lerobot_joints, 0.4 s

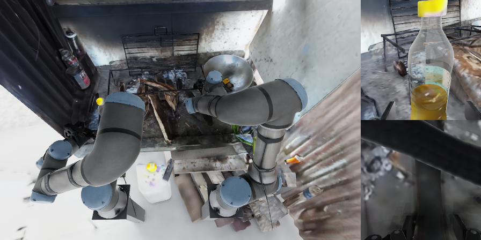R joints -71 -113 -115 -32 92 -14, 579 -210 18, 14 9 -99, 55 -84 0, 57. L joints 0 -66 -152 -103 30 148, 365 374 157, 86 -40 -31, -43 -90 -6, 87. Camera -157 -43 1016, 53 -2 -85, -1 -100 1
{"right_j1.pos": -71.0, "right_j2.pos": -113.1, "right_j3.pos": -115.2, "right_j4.pos": -32.3, "right_j5.pos": 92.5, "right_j6.pos": -14.4, "right_grip.pos": 65, "left_j1.pos": -0.3, "left_j2.pos": -66.3, "left_j3.pos": -151.8, "left_j4.pos": -102.7, "left_j5.pos": 30.3, "left_j6.pos": 148.1, "left_grip.pos": 99}

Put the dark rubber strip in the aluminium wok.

{"right_j1.pos": -70.9, "right_j2.pos": -112.9, "right_j3.pos": -115.2, "right_j4.pos": -32.4, "right_j5.pos": 92.4, "right_j6.pos": -14.4, "right_grip.pos": 64, "left_j1.pos": -0.3, "left_j2.pos": -66.3, "left_j3.pos": -151.8, "left_j4.pos": -102.7, "left_j5.pos": 30.3, "left_j6.pos": 148.1, "left_grip.pos": 100}
